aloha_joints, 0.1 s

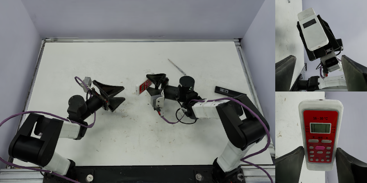R joints 25 101 40 49 -44 -75, 372 -25 142, 34 93 -14, 41 -2 91, 54. L joints -16 89 18 70 32 -91, 305 94 168, 67 -74 -1, 1 -1 100, 85. Camera -153 26 947, 51 0 -86, -1 -100 0
[-0.284, 1.550, 0.317, 1.222, 0.555, -1.585, 0.94, 0.432, 1.754, 0.702, 0.853, -0.763, -1.306, 0.60]

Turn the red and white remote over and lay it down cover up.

[-0.284, 1.550, 0.317, 1.222, 0.555, -1.585, 0.93, 0.444, 1.864, 0.775, 0.999, -0.901, -1.476, 0.33]
